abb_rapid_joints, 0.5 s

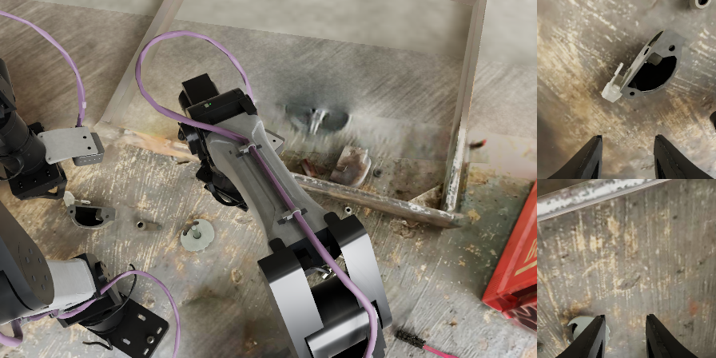R joints 56 131 112 -71 4 58, 259 135 87, 6 -4 -100, -3 -100 3, 25. L joints 54 75 53 -68 0 87, 116 391 127, -2 -1 -100, -54 -84 2, 32. Camera 23 -50 796, 36 21 -91, 49 -87 0
T_ROB_R: MoveAbsJ [56.1,131.4,112.3,-70.6,4.0,58.0], vmax, fine, tool0;
T_ROB_R: g_MoveTo 25.3;
T_ROB_L: MoveAbsJ [53.9,75.3,52.7,-68.2,-0.4,86.7], vmax, fine, tool0;
T_ROB_L: g_MoveTo 32.2;

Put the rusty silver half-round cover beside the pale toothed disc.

T_ROB_R: MoveAbsJ [46.2,127.2,108.6,-66.8,4.8,44.5], vmax, fine, tool0;
T_ROB_R: g_MoveTo 73.8;
T_ROB_L: g_MoveTo 32.4;
